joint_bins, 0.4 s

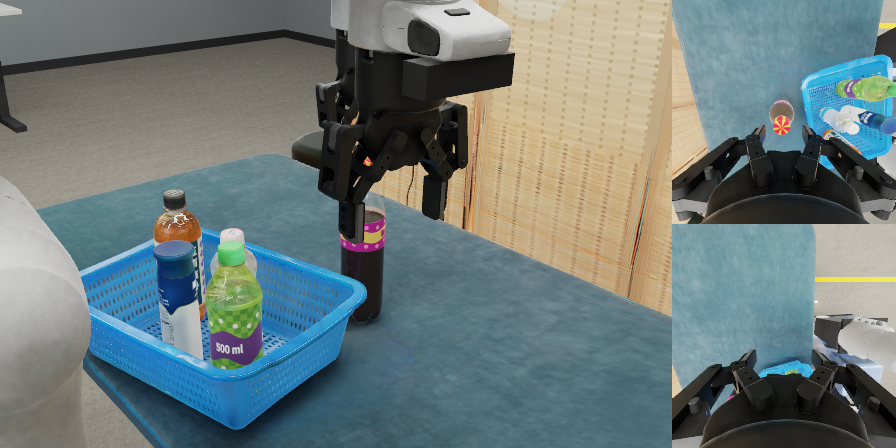R joints -4 -40 -5 -152 -3 112 40, 330 -308 305, -1 1 -100, -100 3 1, 85. L joints -8 11 -19 -109 4 118 16, 535 -15 261, -2 1 -100, -100 1 2, 58. Camera -86 -758 569, 56 72 -40, 79 -61 0

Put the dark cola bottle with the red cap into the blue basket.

128 128 128 128 128 128 128 255 128 129 128 126 128 132 127 43
